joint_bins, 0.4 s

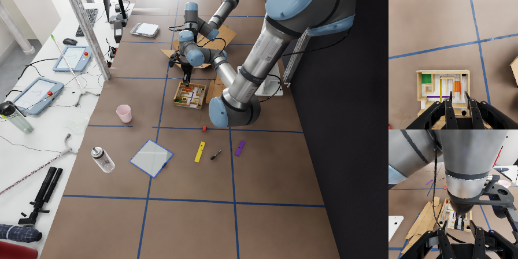R joints 33 -51 82 -31 122 1, 436 42 168, 0 71 -71, 100 0 0, 62. L joints -32 -132 -89 -89 -111 -56, 449 102 67, 0 0 -100, -18 -98 0, 35. Camera 372 1111 1020, 2 -57 -82, -100 -3 -1

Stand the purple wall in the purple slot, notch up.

128 128 128 128 128 128 181 129 137 121 126 127 139 101
